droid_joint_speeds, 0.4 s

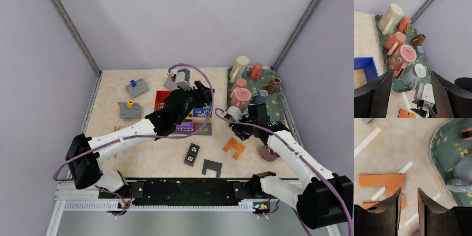R joints 11 63 40 -35 -12 -37, 253 -242 85, 47 31 -83, 73 -66 17, 21. L joints -55 87 68 15 -21 -39, 325 -76 313, 83 -56 -6, -41 -67 62, 52. Camera -110 21 863, 50 3 -87, 0 -100 -3

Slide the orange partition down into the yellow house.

[0.00, 0.00, 0.00, -0.10, 0.01, 0.00, 0.75, 0.00, 0.00, 0.00, -0.01, 0.00, 0.01, 0.41]
